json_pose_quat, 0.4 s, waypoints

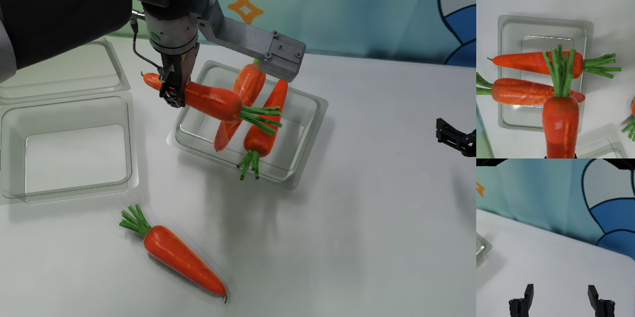R 465 -313 144, 77 24 -59, 27 -96 -4, 70. L 496 94 168, 6 3 -100, -96 27 -5, 25. Camera 107 10 836, 39 1 -92, 1 -100 0
{"right": {"position": [0.465, -0.313, 0.144], "rotation": [0.081, -0.885, -0.113, -0.444], "gripper": 0.070}, "left": {"position": [0.496, 0.094, 0.168], "rotation": [0.033, -0.606, 0.795, -0.004], "gripper": 0.025}}

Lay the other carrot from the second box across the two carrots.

{"left": {"position": [0.533, 0.020, 0.185], "rotation": [0.070, -0.555, 0.829, -0.012], "gripper": 0.018}}
